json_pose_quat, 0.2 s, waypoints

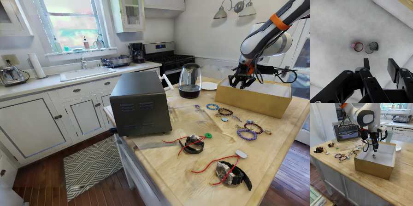R 547 -347 73, 12 -7 -99, 79 61 5, 35. Camera 302 467 382, 71 -53 -47, -63 -78 -6
{"arm": {"position": [0.547, -0.347, 0.073], "rotation": [0.069, 0.443, 0.894, -0.008], "gripper": 0.035}}

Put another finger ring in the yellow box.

{"arm": {"position": [0.545, -0.346, 0.077], "rotation": [0.077, 0.443, 0.893, -0.005], "gripper": 0.034}}
